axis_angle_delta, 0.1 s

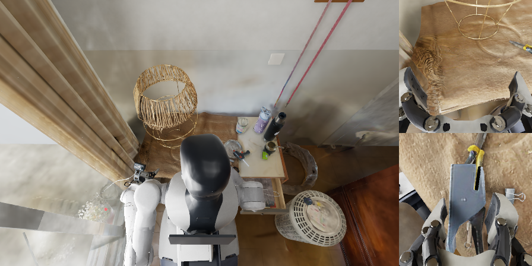R 282 18 67, 31 48 -82, 84 -54 0, 60. L 247 343 150, 92 -26 -29, -27 -96 0, 126. Camera -196 -3 1348, 50 1 -86, 1 -100 -1

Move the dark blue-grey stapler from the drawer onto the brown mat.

right position: 0.3 3.8 -0.1; rotation: -0.01 0.03 1.00 2.9; gripper: 1.9
